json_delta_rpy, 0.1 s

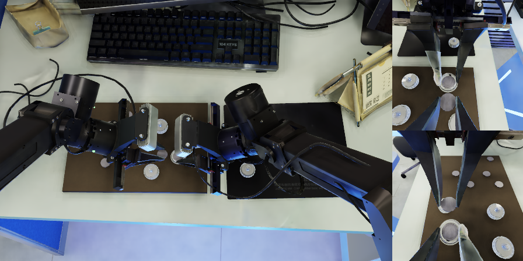R 299 46 78, -1 83 -56, 100 1 0, 23. L 297 95 93, 0 -80 -60, -100 -3 3, 19. Camera 23 -9 861, 38 4 -92, 3 -100 -3

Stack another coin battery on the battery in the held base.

{"right": {"grip": 0.15}, "left": {"rotation": {"roll": -0.1, "pitch": 0.0, "yaw": 0.2}, "grip": 0.13}}
